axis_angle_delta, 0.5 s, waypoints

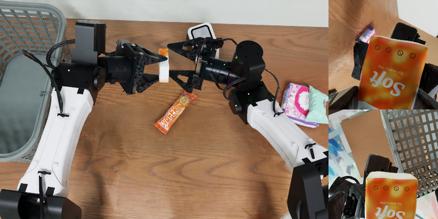R 430 35 289, 29 96 -6, -27 2 -96, 87. L 400 67 300, 30 -85 -44, 55 -22 80, 50. Camera 69 56 888, 36 0 -93, 2 -100 1

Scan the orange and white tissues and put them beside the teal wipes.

right position: 0.9 1.5 -0.3; rotation: 0.08 0.40 -0.91 0.7; gripper: 8.8
left position: 0.3 0.1 0.1; rotation: 0.57 -0.81 0.08 1.0; gripper: 4.4
